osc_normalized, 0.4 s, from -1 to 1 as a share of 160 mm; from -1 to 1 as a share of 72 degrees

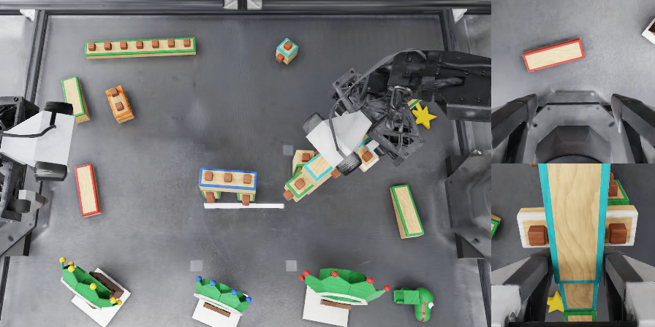R 97 -190 125, 0 -2 -100, 77 64 -1, 31. L -1 276 213, -1 -13 -99, -100 0 1, 56. Camera -156 -1 806, 29 0 -96, 0 -100 0

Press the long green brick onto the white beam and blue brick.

[-0.001, -0.011, 0.001, 0.000, 0.000, 0.000, 1.00, 0.000, 0.000, 0.000, 0.000, 0.000, 0.000, -1.00]
